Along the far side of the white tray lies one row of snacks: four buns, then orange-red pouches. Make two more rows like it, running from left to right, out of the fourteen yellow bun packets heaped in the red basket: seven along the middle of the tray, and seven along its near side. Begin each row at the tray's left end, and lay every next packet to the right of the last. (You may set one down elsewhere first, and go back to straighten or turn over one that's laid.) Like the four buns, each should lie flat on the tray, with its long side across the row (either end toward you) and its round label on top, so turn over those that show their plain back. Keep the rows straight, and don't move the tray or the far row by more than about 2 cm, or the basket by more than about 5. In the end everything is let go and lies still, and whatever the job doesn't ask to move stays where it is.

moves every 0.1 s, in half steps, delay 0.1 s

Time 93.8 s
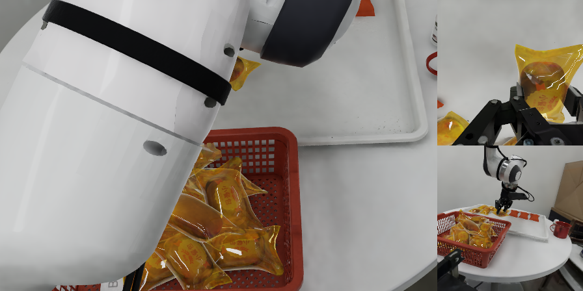C550 R475698456480597510440496420048e487570351

R444484573498590493490
R449486574499592494490
R452488577503592497490
R452492580506592499490
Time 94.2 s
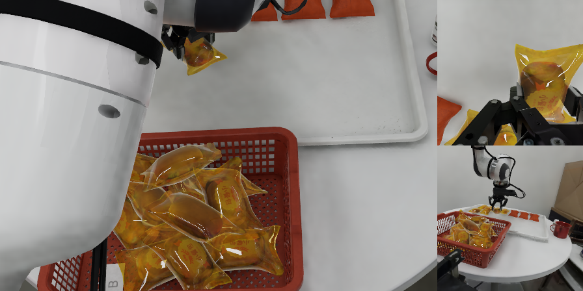C550 R465697466490599514411497454048e472571357

R456512578507588501490
R460532573509582502490
R480558556507556501490
R495574540507532501490
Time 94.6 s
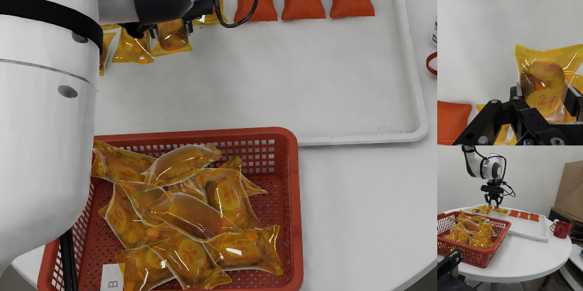C550 R456697475498598518400499494048e459575361

R510570529504516501490
R518556523506510502490
R519538521506506502490
R513522519506504502490
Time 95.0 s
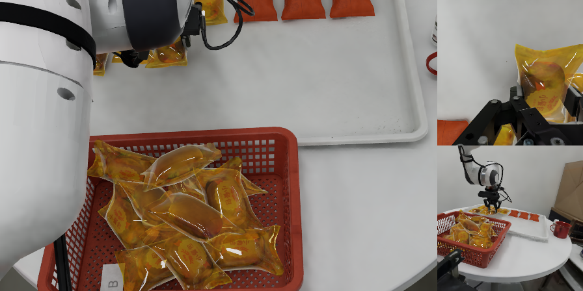C550 R454707477500598518400500503048e456585363

R511510515505504504514
R508504512505504504514
R508502509503504503514
R508502506503502503508
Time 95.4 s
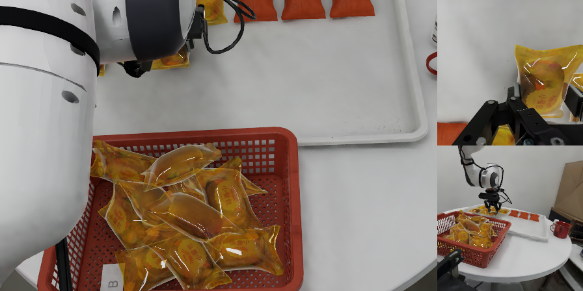C550 R455708479500598519400499504058e456588363

R509504505
R509504502
R506504502
R503502503
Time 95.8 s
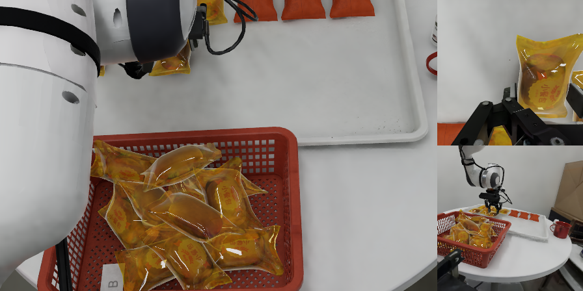C550 R456708479499598520400498506062e456588363

hold
hold
hold
R499488489
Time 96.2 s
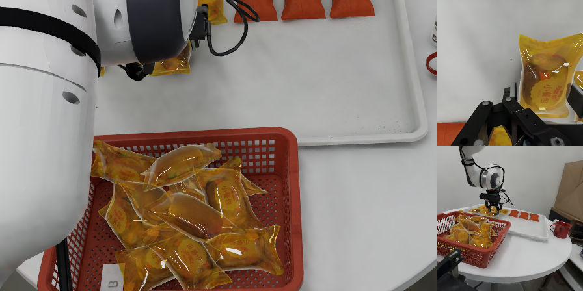C550 R456709479499598521400498505062e456588363

R499478479
R501450467
R503424456
R510394428496496502512
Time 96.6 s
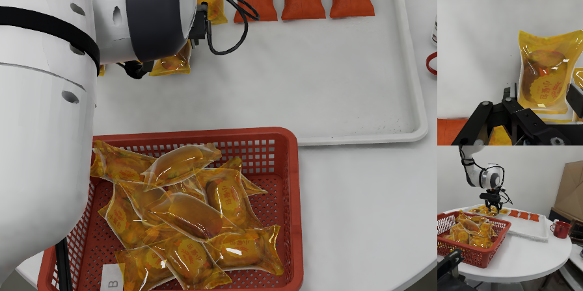C550 R456707480499597522400498504062e456586363

R518372403493492502512
R525370373492488504510
R526374353492486506500
R526390324492484506500
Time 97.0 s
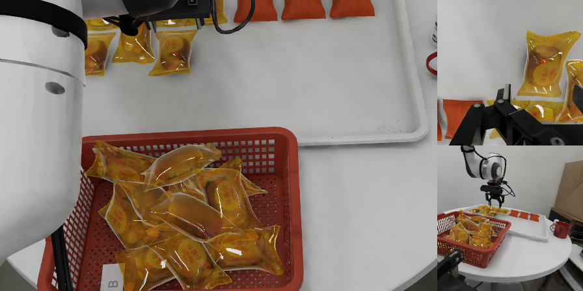C550 R460693475499597523400499501074e458570359

R526404306494482508500
R526426290494482508500
R525440282494480508500
R526456285495480506500
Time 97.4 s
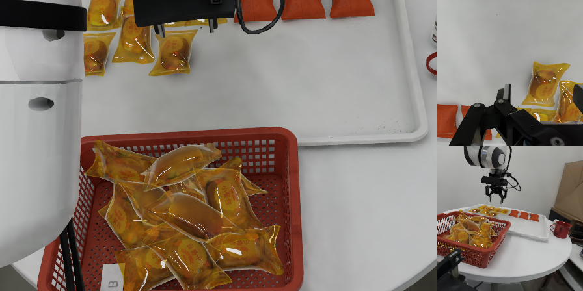C550 R466682455494598521400495494074e465551348

R524466293496482505500
R524472296496482505500
R524474296497480503500
R525474297499480504500
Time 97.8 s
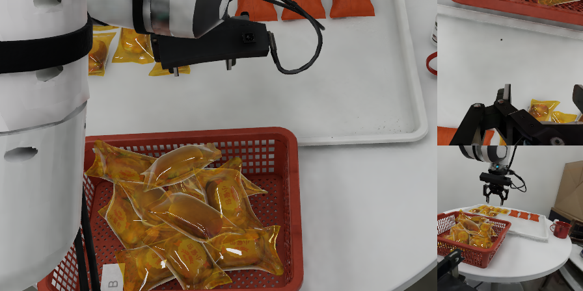C550 R472680431489598519401491486074e472538336

R528474297500480503500
R529478306500480500500
R530482314498482499500
R517502348500484497500
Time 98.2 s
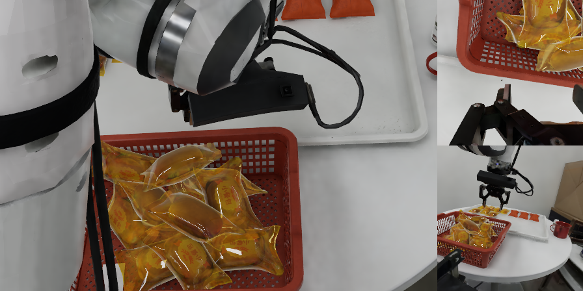C550 R478679407483597518403487478074e478531323

R507520379500486497500
R495518418498490496500
R488510449500492497500
R485498474500494497500
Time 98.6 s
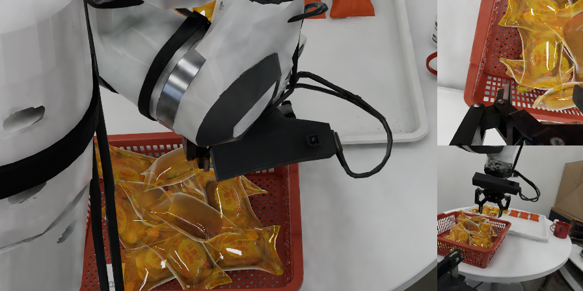C550 R482682391483597517404487474074e481528316

R486494483
R489494485
R489494485
R492494485
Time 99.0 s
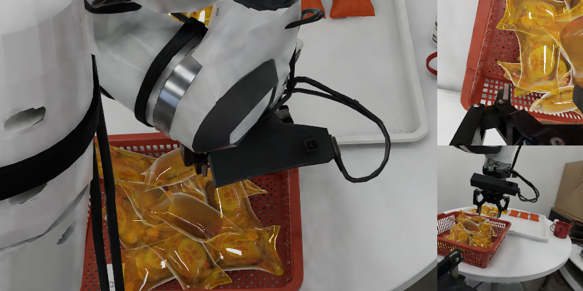C550 R481682390483597517405488473074e481528316

R496492486
R501492490
R505492494
R504494498
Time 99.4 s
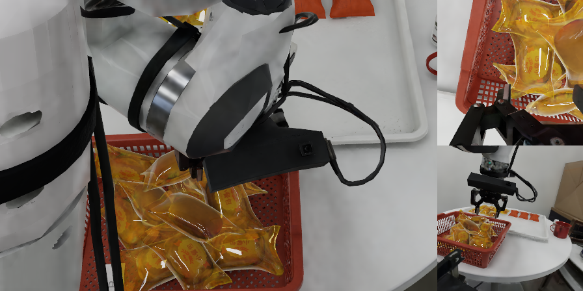C550 R480682388483597517405488472074e480528316

hold
hold
hold
hold
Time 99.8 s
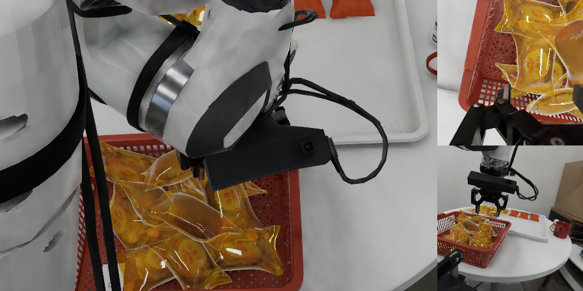C550 R480681388484597517405489472074e480527315

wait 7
R505526507497496513493
R511550515495490525493
R508574522495490525495
R501592530499492520500
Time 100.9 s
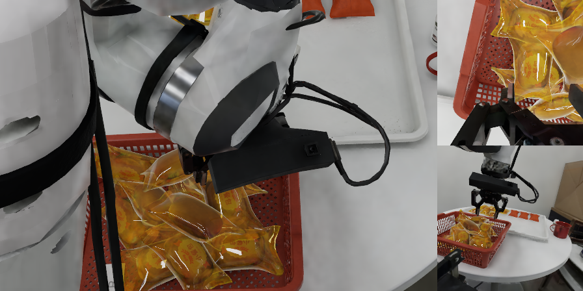C550 R480683387479597513406484470067e482529316

R490598531501496514500
R479598529502496510500
R483576530505498504500
R488556527
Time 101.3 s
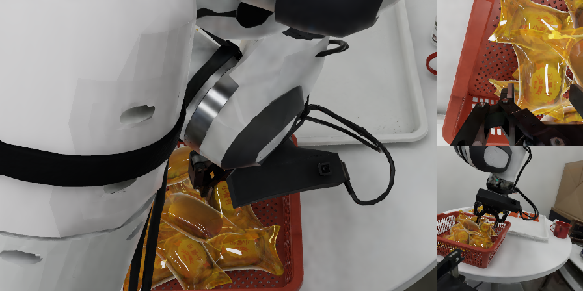C550 R479695388472595511408476468067e492537321

R498534522506498499460
R504518517504498498460
R508510512504500498460
R509508510503500497460
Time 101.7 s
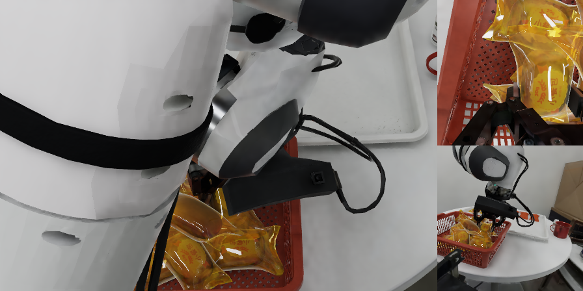C550 R477699390470595511409475468052e495542325

R509506508503500497460
R508506506503500497460
R506504505503500497460
R506504505
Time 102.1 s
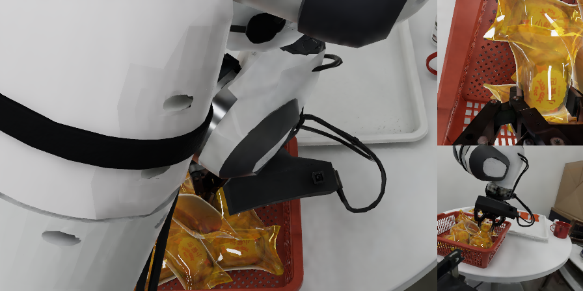C550 R477699390470595511409475468049e495542325

R507502504
R506500502
R506500502
R507500501
R505486497
R506474492
R508454494
R509438495
R511424493
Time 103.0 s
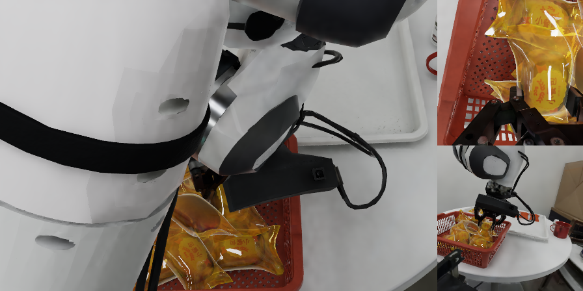C550 R478697391471595512409476467049e494540323

R514416493
R510434491
R506456489
R500476487
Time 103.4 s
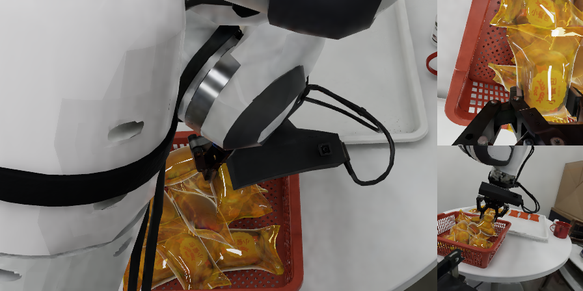C550 R480687392471595512409477466049e491534318

R496488489
R496492492
R498492493
R499492494
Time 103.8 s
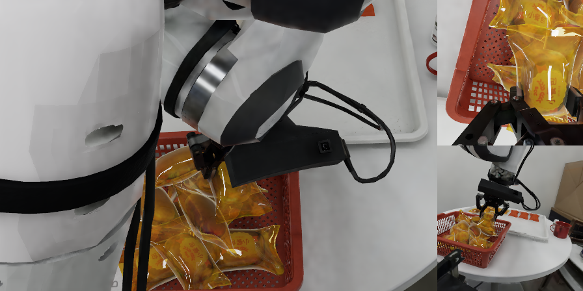C550 R479686391471595512409477467049e489533317

R501492496
R501496498
hold
hold
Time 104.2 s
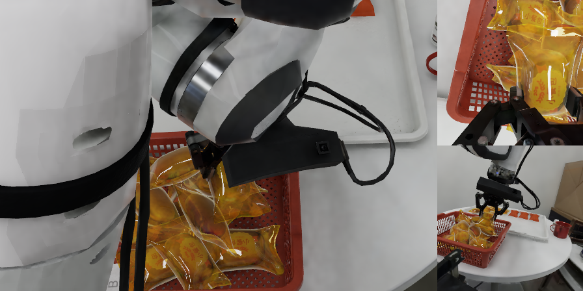C550 R479685390472595512408477468049e488532316

hold
hold
R500484528501502498490
R498466556500506497490
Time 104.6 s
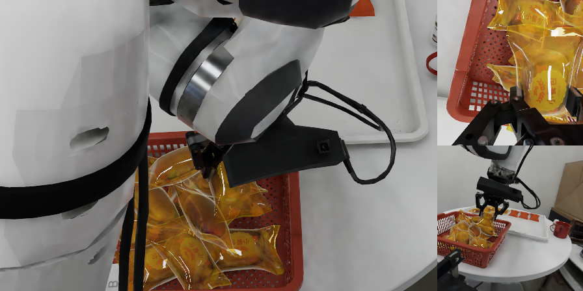C550 R479685390472595512408477468049e488531316

R497458604498510493490
R492456641495516491490
R490464671492520488490
R490478684492522485490
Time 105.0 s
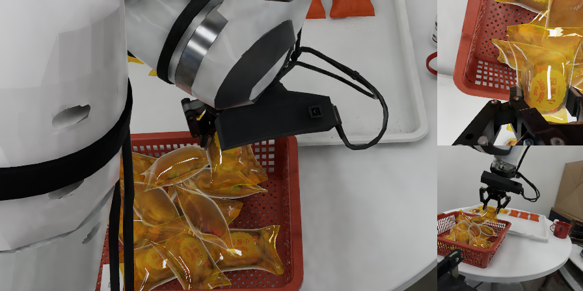C550 R479679402475596513407479471049e483531319

R496494686492524485490
R500514687490524487490
R505536688490524487490
R509552689490524487490
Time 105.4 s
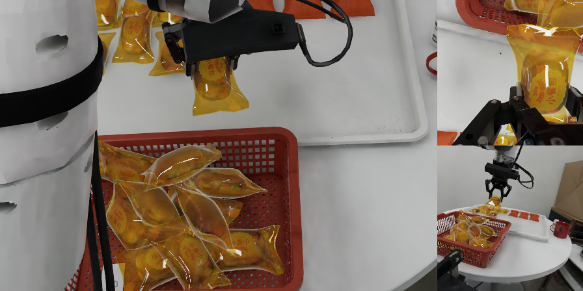C550 R475671428483598513403485480049e476535330

R509574692492526485490
R511590694493526484490
R511616686491526482490
R511638681493526481490
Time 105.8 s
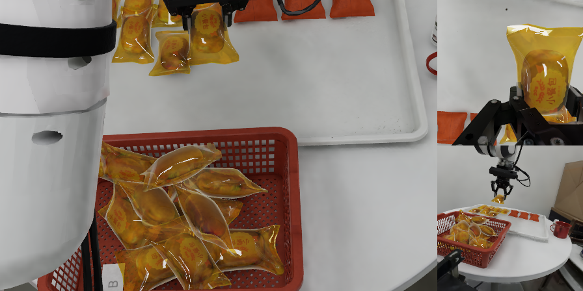C550 R474674452488599513401490491049e472548344

R513658662494524479490
R515672648495522481490
R517668608497516482490
R520652579500512484490
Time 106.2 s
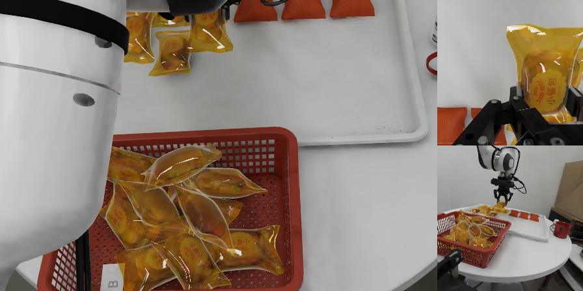C550 R473690471494599509400494501049e468571358

R525614555503508487490
R523588532500506487490
R522566518499504489490
R517554511499504489490
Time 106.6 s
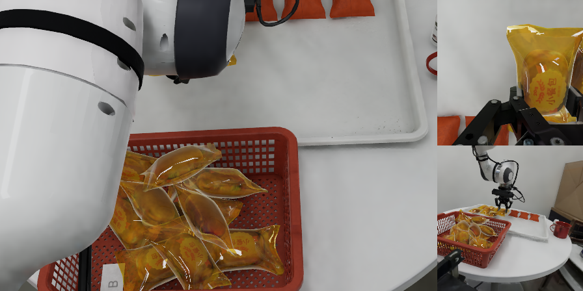C550 R474703479495599511400495504049e466590362

R513546506499504489514
R510544501497502487513
R508542496497502487513
R509542495496502489507
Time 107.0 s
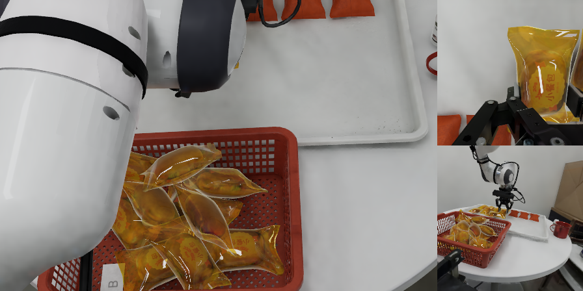C550 R474704481495599511400495504058e466594363

R511542493496502489500
R511542493496502489500
R508540494498504490500
R504530498498502493500
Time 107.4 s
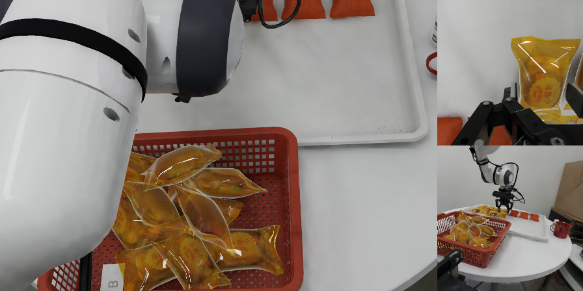C550 R475706480498599510400498504061e465596363

R502516501
R506508499
R506500499
R503482490
